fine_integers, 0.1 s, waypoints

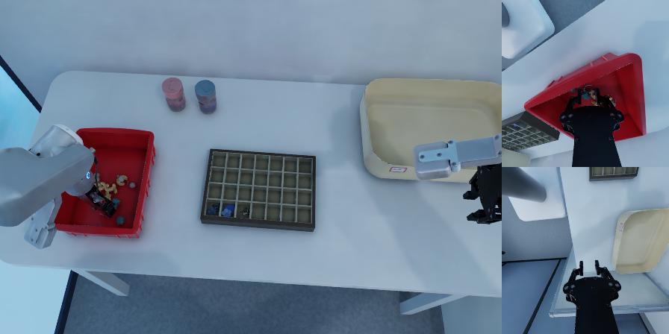R 383 -294 269, 0 -1 -100, 100 2 0, 29. L 405 387 36, 0 1 -100, 42 91 1, 31. Camera 122 37 862, 45 4 -89, 9 -100 0
38284,-29415,26852,22015,22385,-84,2932,40498,38732,3643,-6781,-30631,-223,3088

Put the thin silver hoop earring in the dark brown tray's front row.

38316,-29328,26790,22165,22278,-80,2980,40284,38694,2576,-6789,-30658,-239,3190
